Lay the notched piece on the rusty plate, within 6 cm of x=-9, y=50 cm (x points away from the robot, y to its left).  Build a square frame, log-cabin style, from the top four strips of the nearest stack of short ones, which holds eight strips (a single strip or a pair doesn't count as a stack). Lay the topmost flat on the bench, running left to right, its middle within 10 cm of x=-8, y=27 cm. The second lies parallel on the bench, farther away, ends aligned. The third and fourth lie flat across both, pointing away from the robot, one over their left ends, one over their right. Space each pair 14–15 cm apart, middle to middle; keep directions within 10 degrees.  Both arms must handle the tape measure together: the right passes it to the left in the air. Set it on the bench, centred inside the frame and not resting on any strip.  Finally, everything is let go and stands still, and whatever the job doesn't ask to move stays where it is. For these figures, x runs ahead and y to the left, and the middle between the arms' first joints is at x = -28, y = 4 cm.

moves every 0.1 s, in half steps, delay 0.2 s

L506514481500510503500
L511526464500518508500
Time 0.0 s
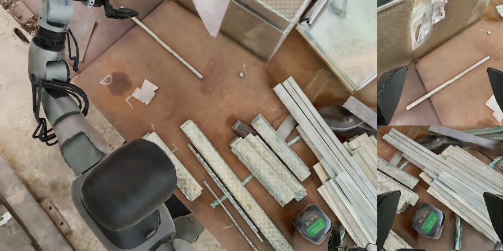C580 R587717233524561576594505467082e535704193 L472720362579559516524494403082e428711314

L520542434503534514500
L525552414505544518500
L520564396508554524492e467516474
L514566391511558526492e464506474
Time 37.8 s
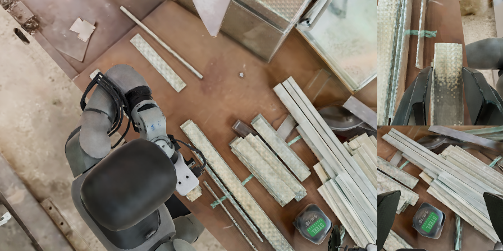C580 R587717233524561576594505467082e535704193 L503755255541574447420500439030e465727315

L509494522499488499490
L519490542496476496490
L534478575491460489490
L547468596488448483490
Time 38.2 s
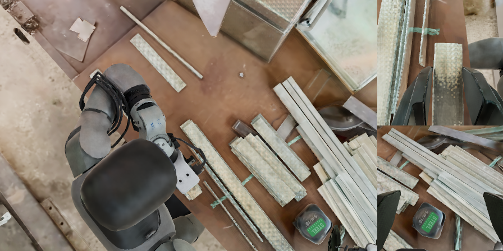C580 R587717233524561576594505467082e535704193 L504755259544574449425499434030e461726316

L552462620491438481490
L550460628491434478490
L535466639494430480490
L521470642498430482490
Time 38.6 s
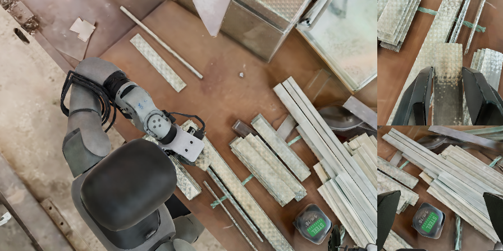C580 R587717233524561576594505467082e535704193 L510752279564568465453498412030e446723317

L498474643501432487490
L481478646503432491490
L460484640503436494490
L448484635504438496490e439456468
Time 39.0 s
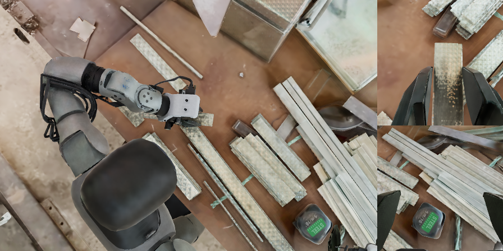C580 R587717233524561576594505467082e535704193 L508751304575566495495498400030e431717315

L437484627504444498490e445474465
L434478624506446497490
L420482622506450500490
L409488615504454504490
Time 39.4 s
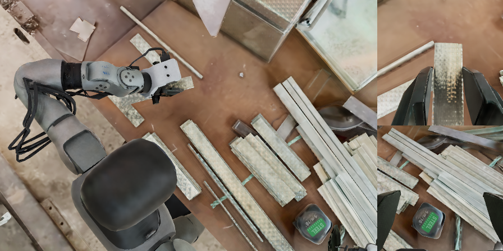C580 R587717233524561576594505467082e535704193 L494754326568570521532498405030e420711309

L402510608503456508490
L400528601502458510490
L417550578500466508490
L431560559500476508490
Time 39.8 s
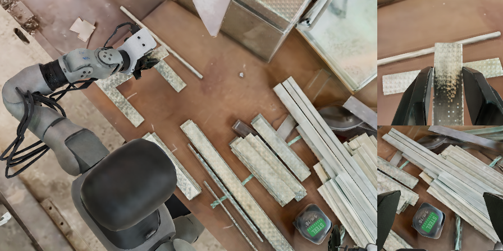C580 R587717233524561576594505467082e535704193 L478756343558572538557497418030e415714304

L457552534500486506490
L472538521500492506490
L488524510
L492518506
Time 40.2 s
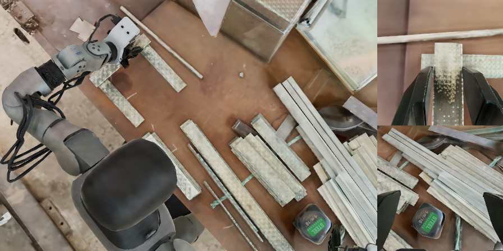C580 R587717233524561576594505467082e535704193 L469765351550575544567498426030e414717302

L494514503
L494512503
L497508503
L497504503
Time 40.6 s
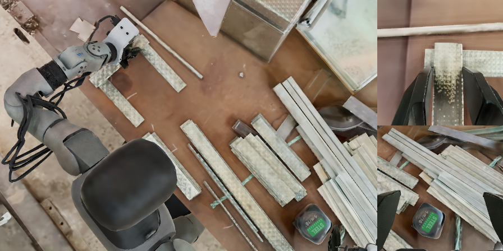C580 R587717233524561576594505467082e535704193 L468768351550575544567499426030e415718302

hold
L497500503
L497498503
L497498503
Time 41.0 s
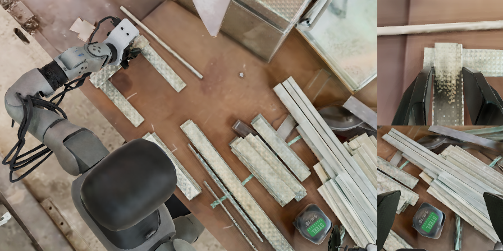C580 R587717233524561576594505467082e535704193 L468768351550575544567499426030e415719302

hold
hold
hold
hold
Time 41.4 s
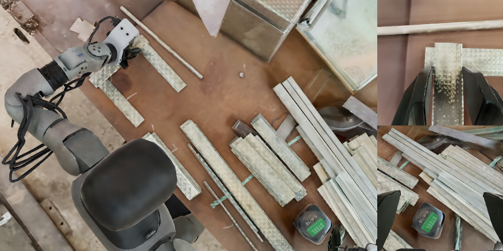C580 R587717233524561576594505467081e535704193 L468768351549575544567500426030e415718302

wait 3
L500502500500500500516
L500500500500500500516
L500500500500500500510
hold
hold
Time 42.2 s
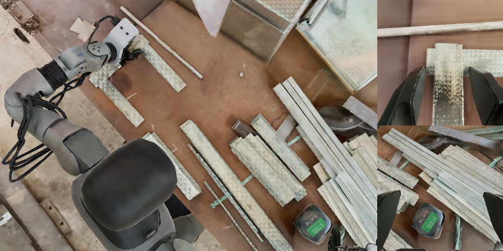C580 R587717233524561576594505467081e535704193 L468768352549575544567500426044e414718302

hold
L508480491500504500500
L516460485500508500500
L551446454500526500500
L581444431500540497500
L603454407499554499500
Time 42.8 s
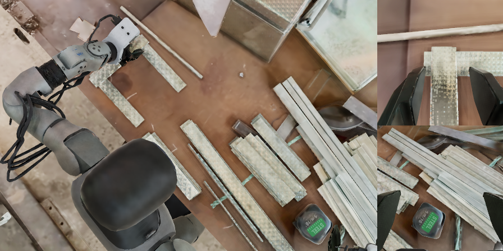C580 R587717233524561576594505467081e535704193 L471762349551575542562501422044e415715304

L609466397497558500500
L606488389496560502500
L600506383493560502500
L589522375490560505500e569542543
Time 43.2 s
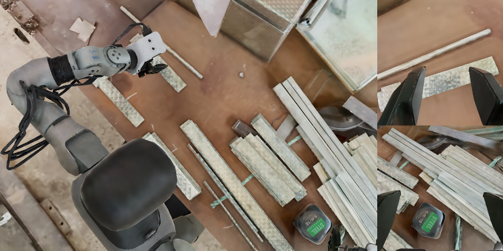C580 R587717233524561576594505467081e535704193 L492753333565573523529504405044e422711310

L576540366488564513500
L547554358494568521500
L539538361501570517500
L516528356502568513500
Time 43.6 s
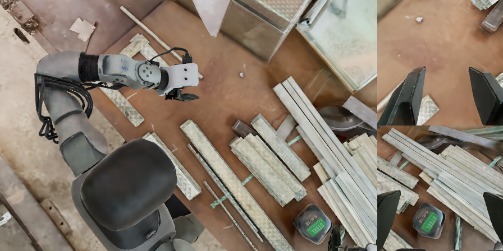C580 R587717233524561576594505467081e535704193 L511752311570571493490500401044e436716317

L500518350503568508500
L464514354503558506500
L440508359503548503500
L424506361500542503500
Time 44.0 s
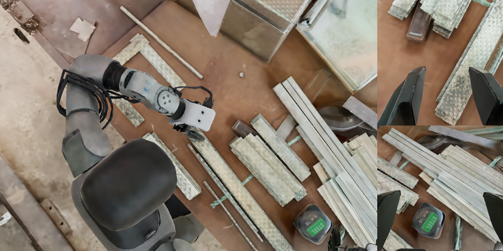C580 R587717233524561576594505467081e535704193 L513755285560574468452500412044e449723318

L423506357500542503500
L448516389500544503500
L467528418500548506500
L489536459503532503500
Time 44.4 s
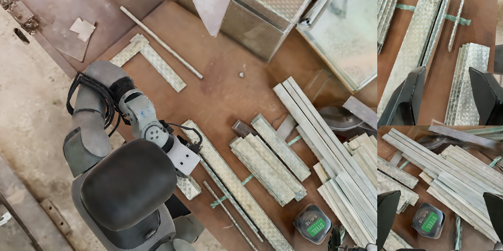C580 R587717233524561576594505467081e535704193 L503755261550573453432500427044e455728316

L498536482504518501500
L497530494504508501500
L498520496
L497516494
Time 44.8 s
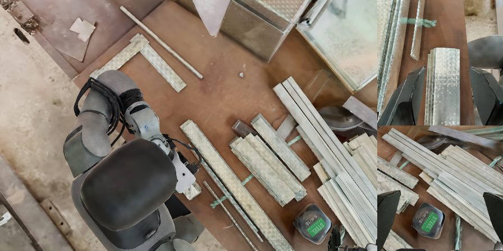C580 R587717233524561576594505467081e535704193 L502761257542574448423499436044e459733313

L497516494
L498514493
L498514496e496494504
L497508494e499492504
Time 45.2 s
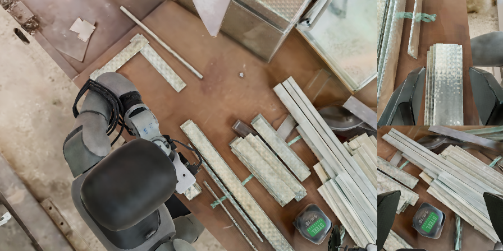C580 R587717233524561576594505467081e535704193 L502764257542574448423499437044e458734313

L497504492
L498500490
L498500493
L498500493
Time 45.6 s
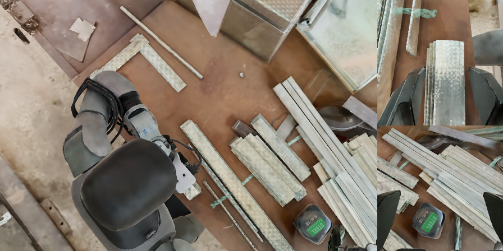C580 R587717233524561576594505467081e535704193 L501765257542575448423499437044e457733313

L498500493
L497500494
hold
hold
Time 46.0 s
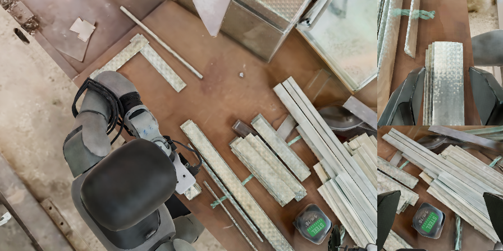C580 R587717233524561576594505467081e535704193 L501765256541575448422499437044e458733313

hold
hold
hold
L500498500500500500474
L500498500500500500474
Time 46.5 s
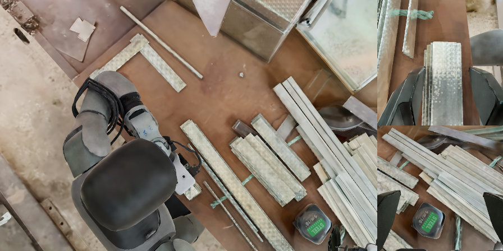C580 R587717233524561576594505467081e535704193 L501765256541574447422499438044e458733313

L500500500500500500487
L500500500500500500490
L500500500500500500490
L500500500500500500490
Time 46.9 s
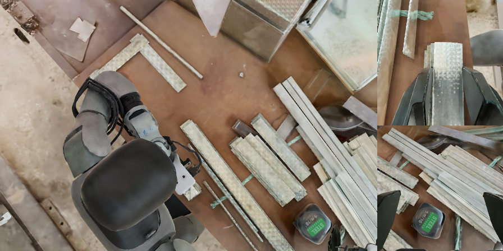C580 R587717233524561576594505467081e535704193 L501765256541574448422500438030e458733313

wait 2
L500490500
L500480500
L500460500
L499448499
L496462499
L493486499
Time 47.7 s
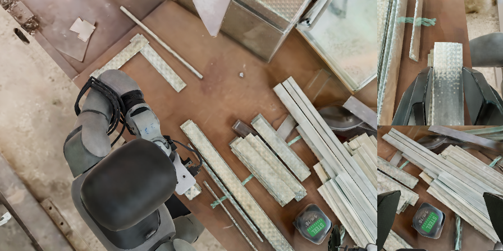C580 R587717233524561576594505467081e535704193 L502758256543574448421502438030e461731314

hold
hold
hold
hold
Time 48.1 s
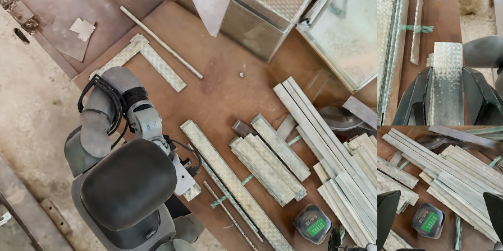C580 R587717233524561576594505467081e535704193 L501757256541574447421500439030e463729314

hold
L515494522497490500490
L530484541496482496490
L551472575493472490490
L566464599490464485490
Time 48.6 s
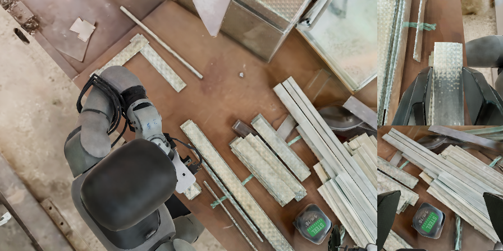C580 R587717233524561576594505467081e535704193 L502756259543574449424499435030e459728315

Re494484492 L563466626491462486490
Re493482490 L556470639492464485490
L531478646500460489490
L510486645503454491490
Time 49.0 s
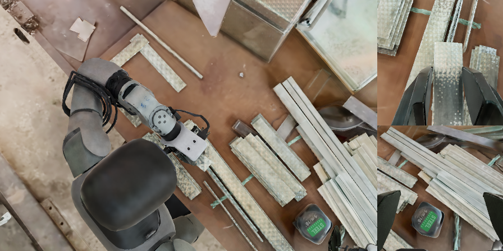C580 R587717232524562575594504466081e534703193 L511753279556570456441496419030e447724318

R502508504492508503500 L485490631504442496490
R500518508482514508500 L473492620506432497490
R495538517467524515500 L469490592504428498490
R494554516457532520500 L474486575504426498490
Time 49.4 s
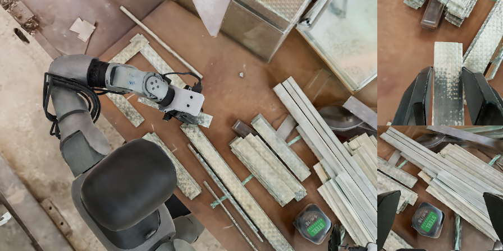C580 R587718234525564572593505463081e535701194 L507754303567571479473497404030e435718316

R486576506444536528500 L474488558503426497490
R480594495436536533500 L471494555503426500490e474510484
R473604485431516537500 L467512554503426500490e481528482
R468606473429496538500 L465526552503426500490
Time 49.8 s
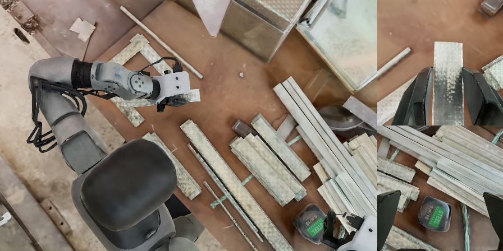C580 R585725240526583550585505448081e538699201 L500755315567573512519499402030e427717313

R472592466436474528500 L465542544501432501490
R478576468443456520500 L472546536501440501490
R482558475452444513500e505492521 L478540523500458503490
R485548484458440510500e504490520 L484530520503472503490
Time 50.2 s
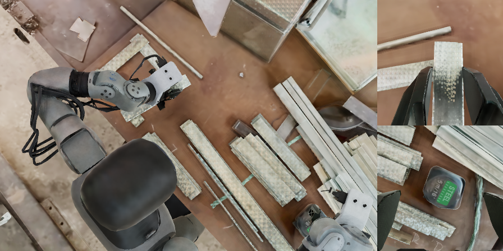C580 R579740238506598519591502459081e542698210 L495762322556574537557498418030e425724309

R484544485463438507500 L491520513503488503490
R488542486465436503500 L493516507504494501490
R491534492467432500500 L496514504
R494530495469432498500 L499514501
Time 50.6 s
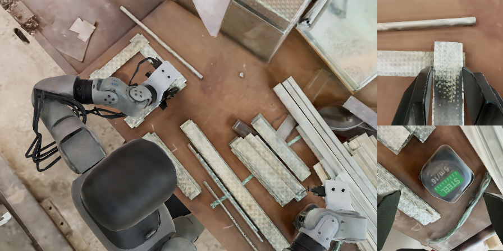C580 R577747237500600497600500497081e542697212 L493766325550575544567500426030e425729307

R494528497472432495500 L500508503
R497526497474432492500e499488499
R499522499477436490500e497484494
R498520496481444491500
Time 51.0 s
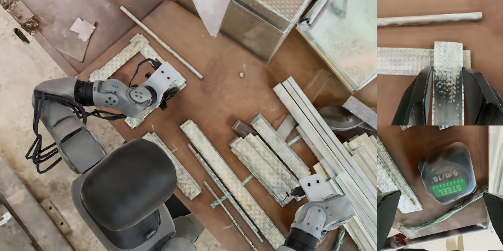C580 R576751238507598481592501539081e542697213 L493768325549574545568500426030e425730306

R494522495486458495500
R501512496491470495500
R501508496494484497500
R503504494497494500500
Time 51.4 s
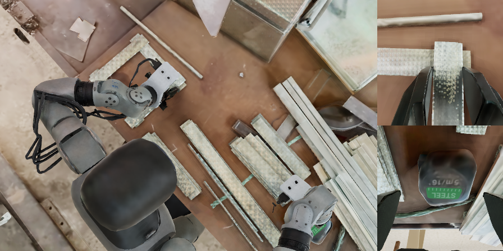C580 R575754238518595476577501563081e542696212 L493768325549574545567500426030e425730306

R503504494
R503504494
R504502496
R504502496
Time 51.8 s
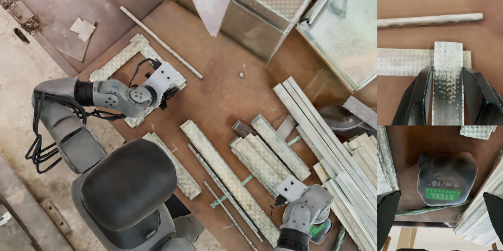C580 R575754238519595476575502566081e542696212 L493768325550574546567500426030e425730306

R504502496
R500502497
hold
hold
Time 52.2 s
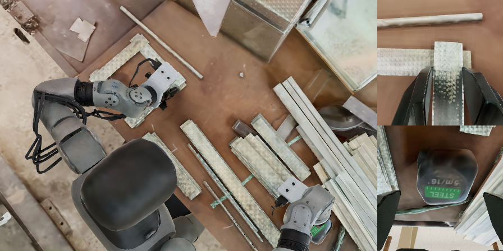C580 R575754237519595476575502566081e542696212 L493768325550574546567500426030e425730306

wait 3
R503508500 L500500500500502500516
R506514500500502500500 L500500500500502500516
R508518500 L500498500500500500510
R507518501
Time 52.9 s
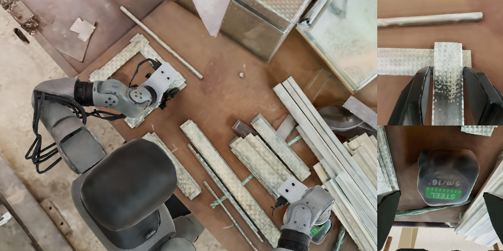C580 R575755237518595475576502565081e542696212 L493768325550574545567500426044e425729306

R508518500
R508520500500502500500
R507522498
R507526496
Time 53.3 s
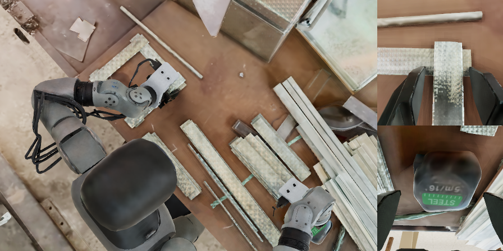C580 R577759236518595475577502564081e543698213 L493768325550574545567501426044e425729306

R507526496
R507528496
R507526496
R507524496
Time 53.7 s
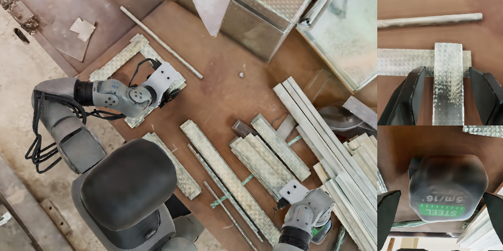C580 R578764235518595475577502564081e543701214 L493768325550574546567501426044e425729306

R506514500
R503506500
R501502501500498500473
R499500501500498500473
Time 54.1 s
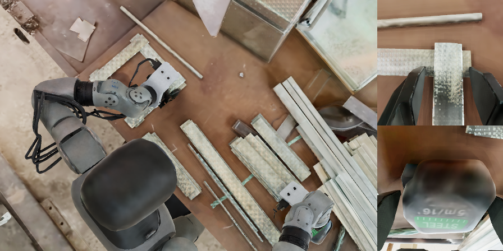C580 R579767235518595475577502564081e543702214 L493768325550574546567501426044e425729307

R500500500500498500481
R500500500500498500481
R500500500500500500481
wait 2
R500486500
R500472500
R500438503
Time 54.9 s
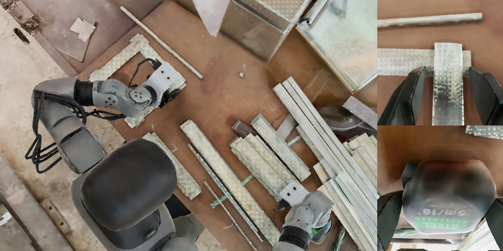C580 R578767234518595475577502564074e543701213 L493768325550574545567501426044e425729306

R503412503
R503434503
R502470504 Le501508496
R502490504 Le501508496
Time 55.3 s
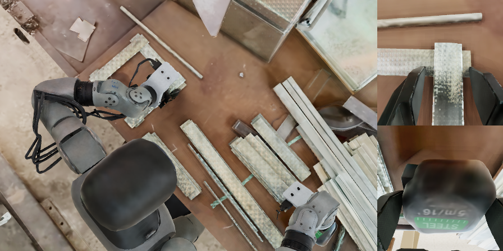C580 R578755234518595475577502564074e542697212 L493768325550574545567501426044e425730306

R504490504
R504490504
R506490505
R506492503
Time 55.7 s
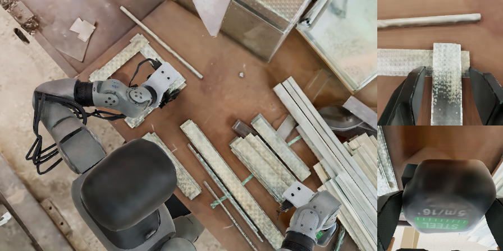C580 R578755234517595475577503564074e542696211 L493768325550574545567500426044e425730306

R504494501
R503496500
R501498501
hold
